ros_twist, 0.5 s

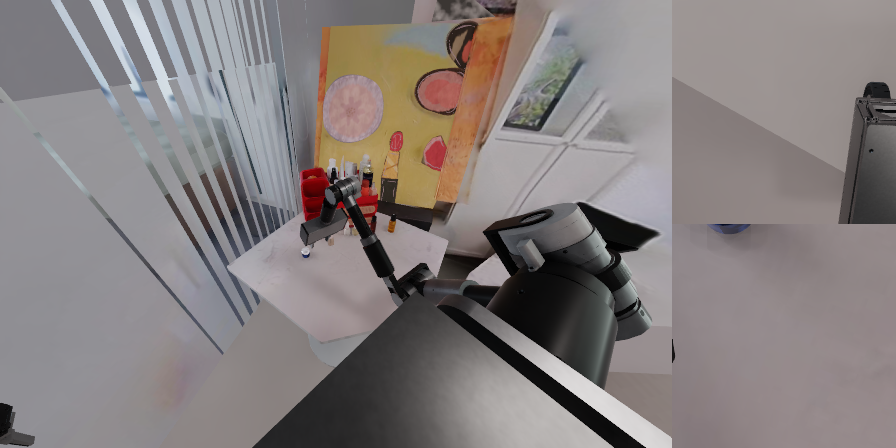R 614 -374 130, 37 -6 -93, -13 -99 1, 58. L 533 416 147, -2 0 -100, 1 -100 0, 82. Base. Head -40 41. Camera 123 -49 722, 58 -48 -65, -64 -77 0

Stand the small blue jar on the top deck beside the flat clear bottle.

right_twist: {linear: {x: 0.124, y: 0.047, z: -0.020}, angular: {x: -0.02, y: -0.29, z: -0.07}}
right_gripper: {position: 0.057}
left_twist: {linear: {x: 0.000, y: 0.000, z: 0.000}, angular: {x: 0.00, y: 0.00, z: 0.00}}
left_gripper: {position: 0.082}
cmd_vel: {linear: {x: 0.000, y: 0.000}, angular: {z: 0.002}}
head: {pan: 0.00, tilt: 0.00}
